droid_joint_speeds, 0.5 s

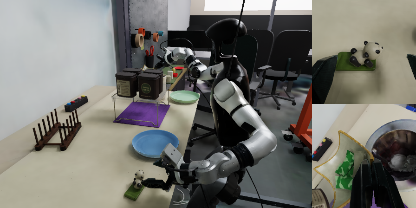R joints -63 -52 -27 35 88 64 -58, 419 -349 219, 80 -21 -56, -53 -68 -51, 3. L joints 36 36 37 -3 -44 -1 -40, 184 367 60, 93 -9 -35, -9 -100 1, 85. Camera -10 859 506, 31 -87 -38, -94 -34 0

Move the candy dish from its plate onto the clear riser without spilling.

[-0.05, 0.41, 0.11, -0.22, -0.07, -0.28, -0.31, 1.00, 0.00, 0.00, 0.00, 0.00, 0.00, 0.00, 0.00, 0.00]
